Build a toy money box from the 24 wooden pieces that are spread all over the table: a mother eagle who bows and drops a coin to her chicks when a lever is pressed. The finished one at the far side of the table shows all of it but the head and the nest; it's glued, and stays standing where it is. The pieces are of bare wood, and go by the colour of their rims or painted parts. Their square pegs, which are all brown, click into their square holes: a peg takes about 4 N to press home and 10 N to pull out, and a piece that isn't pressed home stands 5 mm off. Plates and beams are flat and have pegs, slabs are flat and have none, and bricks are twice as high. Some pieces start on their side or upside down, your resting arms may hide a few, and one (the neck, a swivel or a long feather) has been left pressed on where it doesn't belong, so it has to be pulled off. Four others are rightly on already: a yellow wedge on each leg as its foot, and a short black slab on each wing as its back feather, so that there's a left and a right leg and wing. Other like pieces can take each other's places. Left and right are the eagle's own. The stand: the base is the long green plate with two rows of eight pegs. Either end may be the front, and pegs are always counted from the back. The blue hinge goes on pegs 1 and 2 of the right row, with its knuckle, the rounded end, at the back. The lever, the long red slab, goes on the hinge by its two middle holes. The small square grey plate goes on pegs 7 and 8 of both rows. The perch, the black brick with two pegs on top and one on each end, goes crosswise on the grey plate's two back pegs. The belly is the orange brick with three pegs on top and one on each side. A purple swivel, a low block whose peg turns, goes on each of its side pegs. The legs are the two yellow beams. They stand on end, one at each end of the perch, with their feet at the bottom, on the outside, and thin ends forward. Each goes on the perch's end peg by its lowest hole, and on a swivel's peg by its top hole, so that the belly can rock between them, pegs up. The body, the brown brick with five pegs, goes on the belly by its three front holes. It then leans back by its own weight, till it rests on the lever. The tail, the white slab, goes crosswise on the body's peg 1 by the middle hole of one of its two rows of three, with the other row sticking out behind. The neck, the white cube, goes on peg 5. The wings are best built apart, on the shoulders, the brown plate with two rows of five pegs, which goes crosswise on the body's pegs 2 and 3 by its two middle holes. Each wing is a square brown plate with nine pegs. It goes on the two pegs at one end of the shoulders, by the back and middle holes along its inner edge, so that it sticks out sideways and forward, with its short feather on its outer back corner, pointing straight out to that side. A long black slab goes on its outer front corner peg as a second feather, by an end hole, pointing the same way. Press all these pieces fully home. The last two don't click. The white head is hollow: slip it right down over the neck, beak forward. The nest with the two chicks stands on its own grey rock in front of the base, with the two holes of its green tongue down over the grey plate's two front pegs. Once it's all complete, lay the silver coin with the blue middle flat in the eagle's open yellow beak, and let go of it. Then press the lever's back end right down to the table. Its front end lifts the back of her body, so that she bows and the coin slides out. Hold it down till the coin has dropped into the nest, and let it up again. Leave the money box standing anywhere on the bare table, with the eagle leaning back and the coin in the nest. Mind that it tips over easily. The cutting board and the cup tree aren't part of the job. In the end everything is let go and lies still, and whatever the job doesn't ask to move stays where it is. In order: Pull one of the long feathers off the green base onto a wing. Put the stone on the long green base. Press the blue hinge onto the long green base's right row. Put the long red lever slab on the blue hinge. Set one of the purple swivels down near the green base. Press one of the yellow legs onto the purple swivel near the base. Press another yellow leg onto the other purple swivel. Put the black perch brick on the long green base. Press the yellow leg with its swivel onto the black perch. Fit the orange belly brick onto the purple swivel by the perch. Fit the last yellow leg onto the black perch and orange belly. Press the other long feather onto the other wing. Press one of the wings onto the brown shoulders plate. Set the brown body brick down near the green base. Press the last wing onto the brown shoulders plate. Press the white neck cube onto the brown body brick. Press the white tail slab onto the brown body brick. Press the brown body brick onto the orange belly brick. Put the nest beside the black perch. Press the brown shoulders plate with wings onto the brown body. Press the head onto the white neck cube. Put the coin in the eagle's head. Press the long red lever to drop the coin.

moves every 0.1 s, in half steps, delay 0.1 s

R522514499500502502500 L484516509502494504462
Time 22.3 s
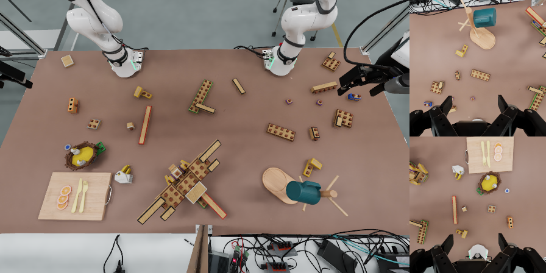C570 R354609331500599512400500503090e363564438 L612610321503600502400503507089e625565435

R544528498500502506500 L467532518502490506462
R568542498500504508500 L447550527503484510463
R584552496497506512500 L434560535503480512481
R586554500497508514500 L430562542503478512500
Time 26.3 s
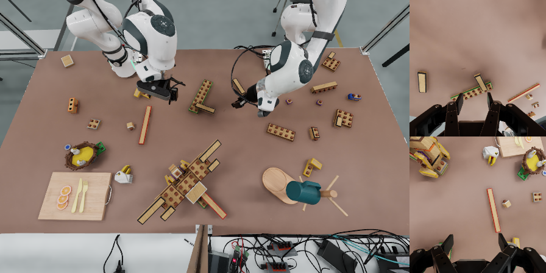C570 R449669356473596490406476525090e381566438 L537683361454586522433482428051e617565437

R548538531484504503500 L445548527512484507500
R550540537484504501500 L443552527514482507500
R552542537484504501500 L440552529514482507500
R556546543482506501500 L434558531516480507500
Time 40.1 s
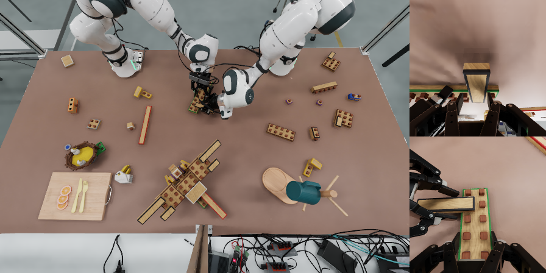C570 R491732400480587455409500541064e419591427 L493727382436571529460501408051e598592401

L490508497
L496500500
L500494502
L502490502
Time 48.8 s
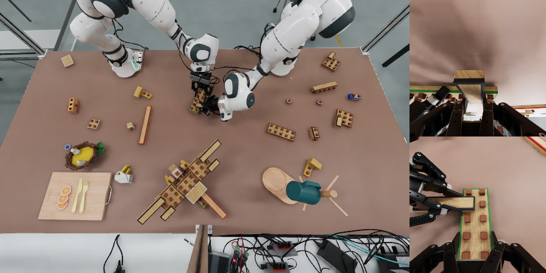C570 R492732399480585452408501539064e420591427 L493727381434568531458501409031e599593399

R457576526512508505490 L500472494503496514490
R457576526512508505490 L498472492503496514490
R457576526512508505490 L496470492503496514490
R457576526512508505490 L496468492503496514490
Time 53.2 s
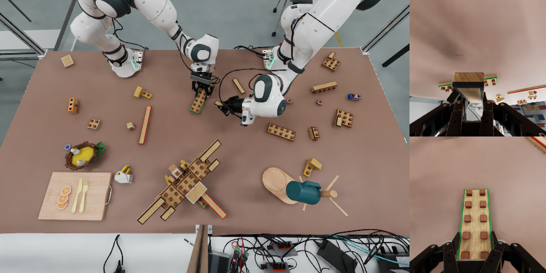C570 R493734400481585450407501536064e421592429 L522708373436564542441495419031e616579408

R480478499500494500490 L606482511497520488490
R474476499500492500490 L614482510497524490490
R472474499500492500490 L598484511496520492490
R462474500500490502490 L600484507496520492490
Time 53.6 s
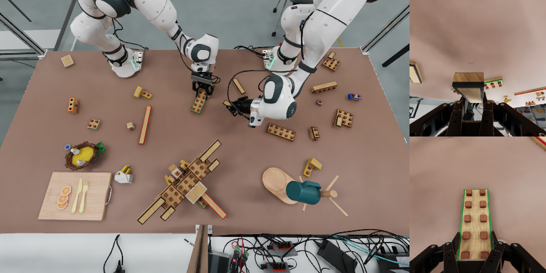C570 R494734400482585450406501534064e421592429 L533707371441566546436496423031e618576411

R456474500500486502490 L604484509497522490490
R450474499500484502490 L614484508497524490490
R450474497500488500490 L596484507496520492490
R448474497500486500490 L598482503496520492490
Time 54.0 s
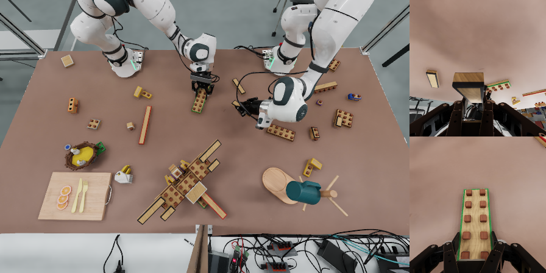C570 R493733400486585449404500528064e420591429 L545705370446568550429496429031e621575412

R448474497500484500490 L600484503496522492490
R446476497500482500490 L608482502496524492490
R448476497500486502490 L592482499496520494490
R448478497500488502490 L594482497498520494490
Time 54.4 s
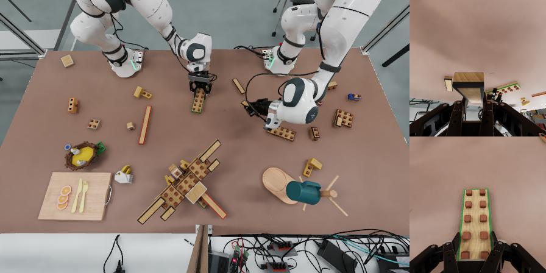C570 R491734401491585447402501519064e418588430 L559704369452570553423496437031e624574414

R450480497500488502490 L598484495498522492490
R452482498502488500490 L606484495498524492490
R452482498502490500490 L590486495498520494490
R452484496502494502490 L592486495498520494490
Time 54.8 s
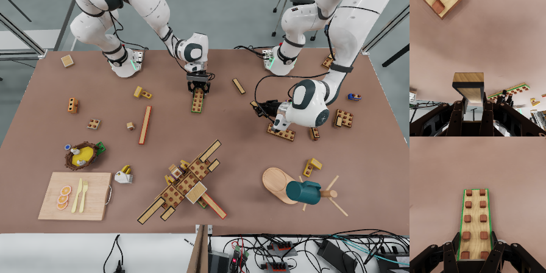C570 R489734401495584447401501512064e417587430 L571703367458571556418496443031e626574414

R452488496502496502490 L598486495498522492490
R456492498500496502490 L608486494500526492490
R458492498 L592486495500522494490
R458494498 L594488493500520494490
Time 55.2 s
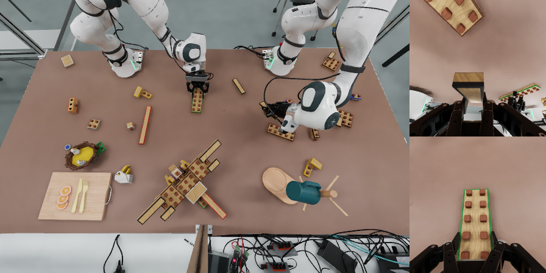C570 R488734401496584447400501508064e416586430 L582703366463572559413496450031e628574414

R458496498 L598492493502522494490
R458498498 L607494492502524492490
R458498498 L591496493502520494490
R458500498 L591498489502520494490
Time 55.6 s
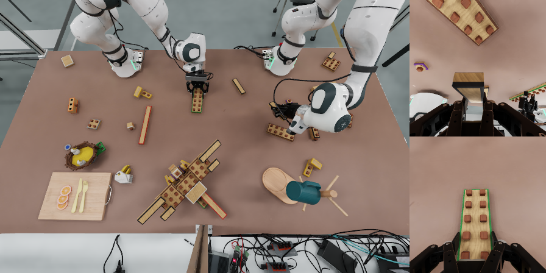C570 R488734401497584446400501507064e416586430 L596701365470573561409497459031e630574414

R456502498 L597502489504522494490
R456502498 L607502488504524494490
R456502498 L591502489504520494490
R456502498 L593502487506520494490
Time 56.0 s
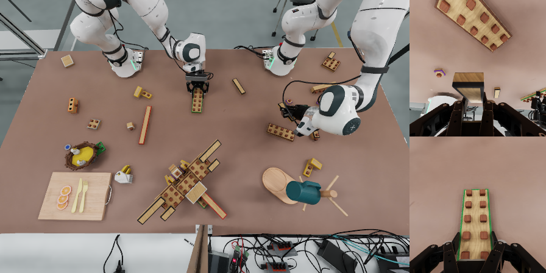C570 R488734401497584446400501506064e416586430 L608701363476574563405498468031e632575412

R456502498 L597502487506522494490
R458502500 L607502486506524494490
R462502500 L591502487504520494490
R468502502502504500526 L595502487506520494490
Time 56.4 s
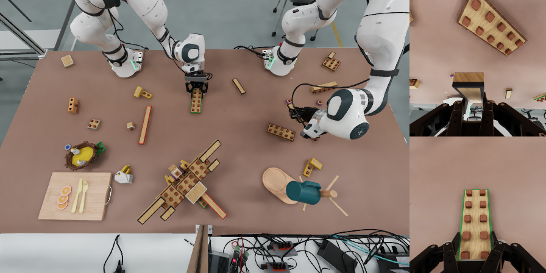C570 R487734400497584446400500506064e415586430 L618702361482574565403498475031e634577410

R474502503502504500526 L599502487506522494490
R480502505502504500526 L609502486506524494490
R486500503502502500520 L593500487506520494490
R500494502502502498507 L595502487506518494490
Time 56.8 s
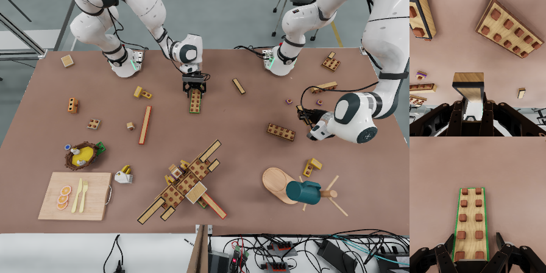C570 R482735401495585447400499508086e414585430 L632703359489573567401499485031e637579407

R508488498 L599502487506520494490
R508488498 L609504486508524494490
R508488500 L593502487506520494490
R506488502 L595504487508520494490
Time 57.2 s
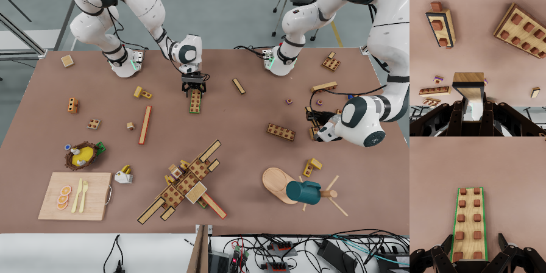C570 R482735401496585447400500508090e414585430 L642704358494573569400499493031e639581405

R504490506 L601504485508520492490
R500492508 L611504486508522492490
R498494508 L593502487508518494490
R495490510 L595502487508518494490
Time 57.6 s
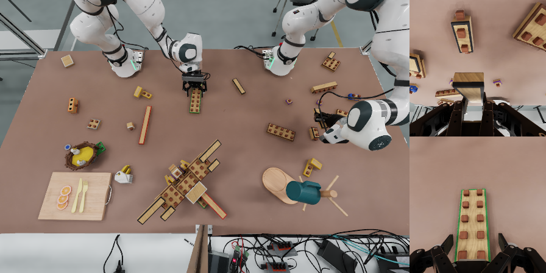C570 R483733401497585447400502508090e413584431 L656705356502571570400500502031e642584402

R493486512 L601504485508520494490
R493482516 L611504484510524493490
R491484514 L593502485508520492490
R491478516 L595504485510518493490
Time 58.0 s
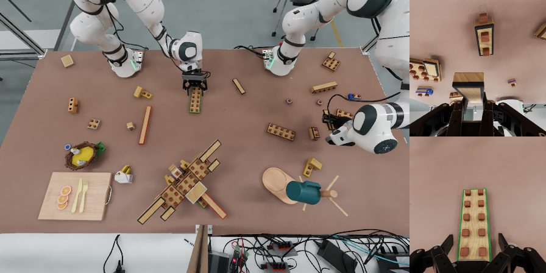C570 R484731402498585447400502507090e412583432 L668707354508570571401500511031e644587399

R489474517 L599504485510520495490
R489470519 L609506484510522495490
R489474515500500506500 L595504485508518494490
R489470515500500508500 L597506485510518493490
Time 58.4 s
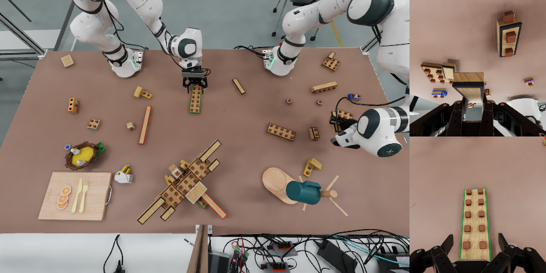C570 R484728405499585447400504508090e411581433 L680709352514568572402500520031e647591397

R489468517500500508500 L601508483510520493490
R489466519500500508500 L609510482510522493490
R491470518500500506500 L591508485510518493490
R489480511500498506500 L589512485510518493490
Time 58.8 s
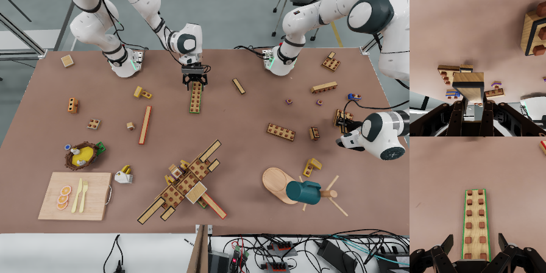C570 R485724407498585447400503508090e408579435 L692711351521566572404499528031e650596394

R488488505500500508500 L585516482508518492490
R488496503500500508500 L583516482508518492490
R490498501502500508500 L577514482506516492490
R492500504502500508500 L565510483506514494490
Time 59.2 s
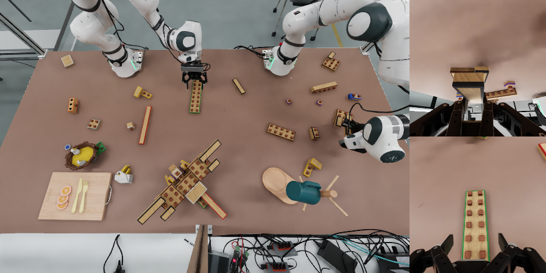C570 R484722408499585447400504508090e407577436 L700714350525564573406499534031e652600391

R494498504502500508500 L555510485504512494490
R496498502 L547510486504510494490
L543510488504510492490
R504498500 L541510488502508492490
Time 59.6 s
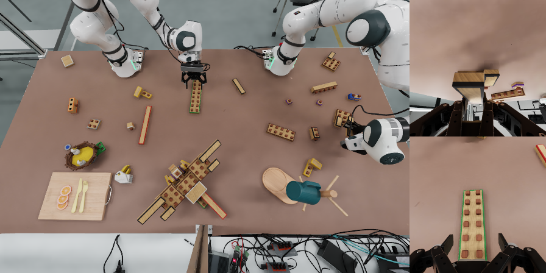C570 R483722408496585447400500508090e407577436 L706717349528563573407498537031e653604389

R506498498 L539510488502508492490
R506500498 L539510490502508492490
R506500498 L541508490502510492490
R506500500 L537504490502508492490
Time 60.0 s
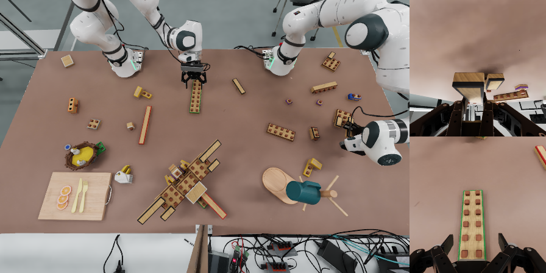C570 R482722408496585447400500508090e407577437 L707720348529562573408498538031e654606388

R504500500 L532498492502508494490
L530494492502506494490
L528492491502506494490
L528490491502506492490
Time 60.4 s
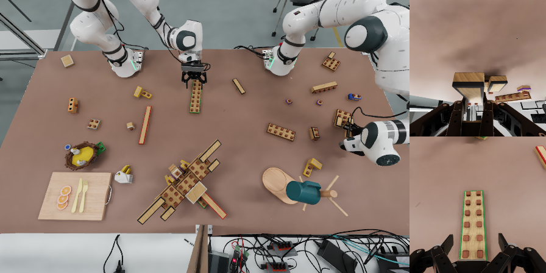C570 R483722408496585447400500508090e407577437 L708721348529562573408498539031e654607388

L526490493502506492490
L520492495502506494490
L512496497
L506498498
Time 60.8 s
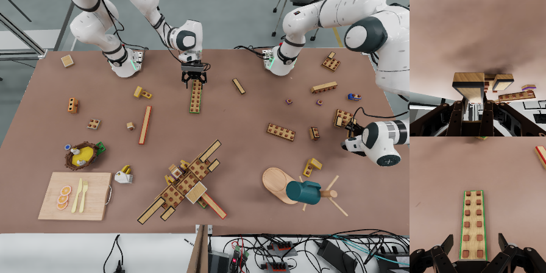C570 R483722408496585447400500508090e407577437 L711721348532561572409499541031e654608388

hold
hold
hold
L498496500
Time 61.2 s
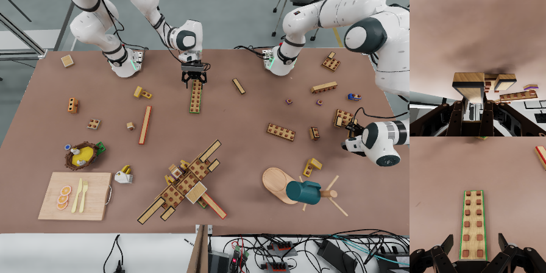C570 R483722408496585447400500508090e407577437 L712721347533560572409500542031e654608388

hold
hold
hold
hold
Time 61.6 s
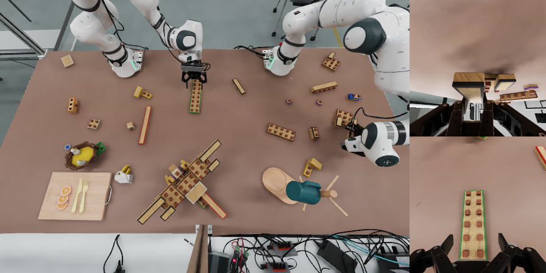C570 R483722408496585447400500508090e407577437 L712721347534560572409500542031e654608387

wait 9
L500502498
L500508498496500500490
L500512498
L500518498
L500522498
L500526498
L500526498
L500524498
L502522498
L502520498
L502518498
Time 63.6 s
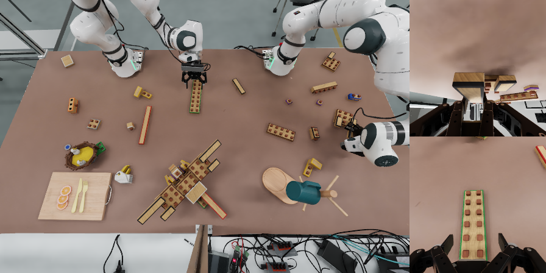C570 R483722408496585447400500508090e407577437 L712721347534560572410500543031e654609387

L502516498
L502512500
L500506502
hold
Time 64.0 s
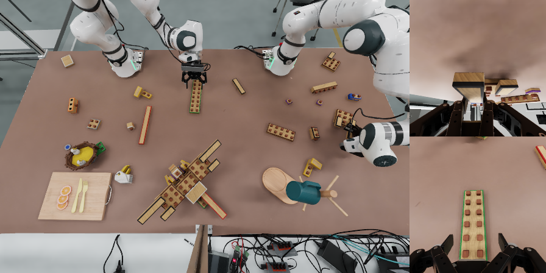C570 R483722408496585447400500508090e407577437 L712724347534561572410500543031e654609387

hold
hold
hold
hold
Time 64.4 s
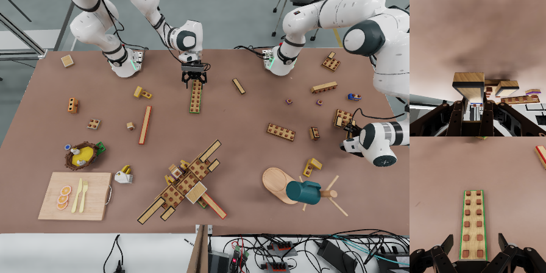C570 R483722408496585447400500508090e407577437 L712724347534561571409501542031e654609387

L498500500
L498502502
L498504500
L498506502
L498506502
L498506502
L498504502
L498504502
L498504502
L498504502
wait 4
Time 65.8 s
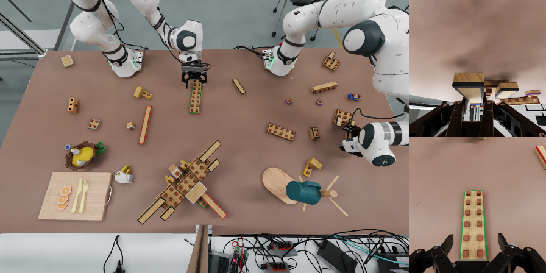C570 R483722408496585447400500508090e407577437 L712725347534561571409501542031e654610387

L502500500
L502502500
L502504500
L502506500
L500508500
L500510500
L500512500
L500514500
L500514500
L500514500
L500514500
L500514500
L500514500
L500514500
L500514500
L500514500
L500510500
L500506500
L500502500
L500496500
L500490500
L500486500
L500480502
L502474502
L502474502
L502474504
L502474504
L502476504
L500478504
L500478504
L500480506
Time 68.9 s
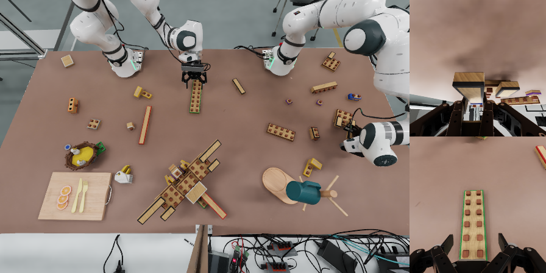C570 R483722408496585447400500508090e407577437 L713724347534562571409502542031e655609387

L500482506
L498488506
L498496504
hold
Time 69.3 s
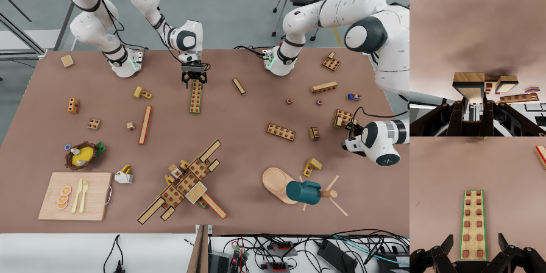C570 R483722408496585447400500508090e407577437 L712721347534562571409502542031e654607388

hold
hold
L502502498
L502502496
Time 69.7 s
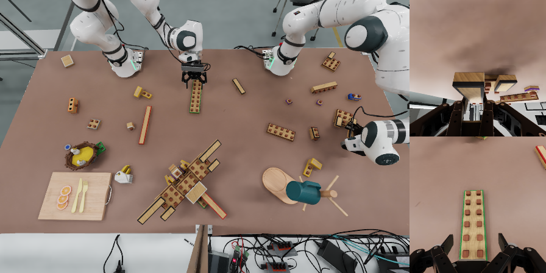C570 R483722408496585447400500508090e407577437 L712721348534561571409501542031e654607388

L502502496
L502502496
L502502496
L502502496
L502502496
L502502496
L502502496
L502502496
L502502496
L502502496
L502508496
L502512496
L500516498
L500518498
L502518498
L502516496
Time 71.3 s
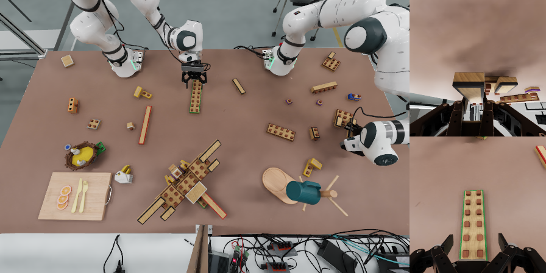C570 R483722408496585447400500508090e407577437 L712722348534561572409500542031e654608388

L502514494
L502512494
L502510494
L502508494
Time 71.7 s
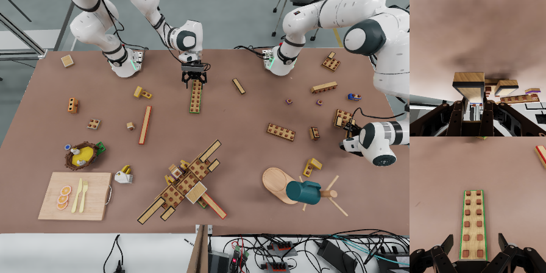C570 R483722408496585447400500508090e407577437 L712724348534561572409500542031e655609387

L502506496
L502506496
L502504498
hold
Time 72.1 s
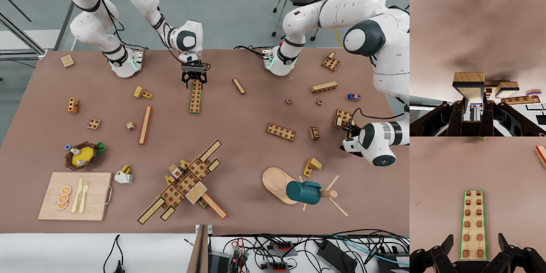C570 R483722408496585447400500508090e407577437 L712725347534561572410500543031e655610387

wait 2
L500504502
L500506502
L500508500
L498510500
L498512500
L498514502
L498516502
L498516502
L496516502
L496516502
L496516502
L496516502
L496516502
L496516502
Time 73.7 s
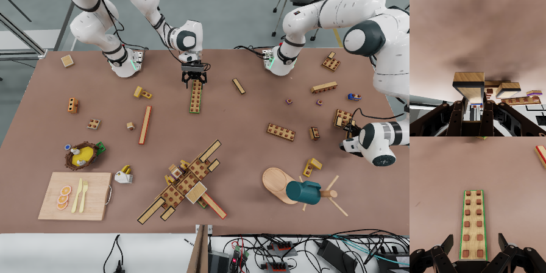C570 R483722408496585447400500508090e407577437 L713725347534561571409501542031e655610387

L496516502
L498512500
L498508500
L498502500
L500496500
L500490500
L500486500
L500480502
L498474504502498500490
L498474506
L498476506
L496476508
L494476508
L494478508
L494478508
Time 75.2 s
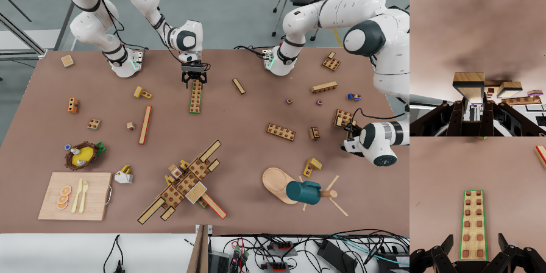C570 R483722408496585447400500508090e407577437 L713724347534561571409502542031e655610387

L494478506
L494482504
L494488502
L492494502
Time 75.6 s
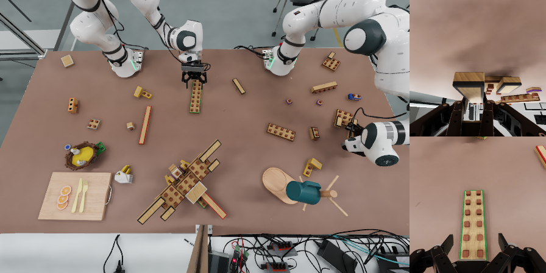C570 R483722408496585447400500508090e407577437 L714722348534560572409502541031e655609387

L492502504
L492504504
L494506506
L496506506
